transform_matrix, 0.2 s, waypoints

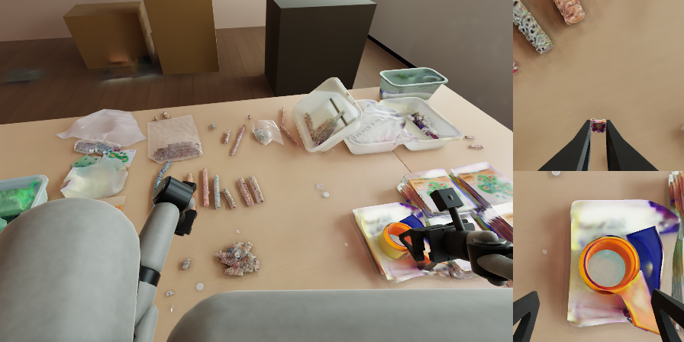R 365 -331 175, 64 10 -76, 18 -98 1, 89. L 455 266 61, 22 -3 -98, -24 -97 -2, 12. Base. Camera 61 60 706, 70 -1 -72, -1 -100 0
right matrix: 0.752 0.175 0.636 0.365 0.142 -0.984 0.104 -0.331 0.644 0.012 -0.765 0.175; gripper: 0.089
left matrix: 0.945 -0.242 0.219 0.455 -0.241 -0.970 -0.035 0.266 0.221 -0.020 -0.975 0.061; gripper: 0.012
base: 0.000 0.000 0.000

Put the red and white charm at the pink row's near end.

right matrix: 0.752 0.176 0.635 0.365 0.142 -0.984 0.105 -0.331 0.643 0.011 -0.765 0.174
left matrix: 0.947 -0.190 0.260 0.480 -0.188 -0.982 -0.036 0.252 0.262 -0.015 -0.965 0.058; gripper: 0.001
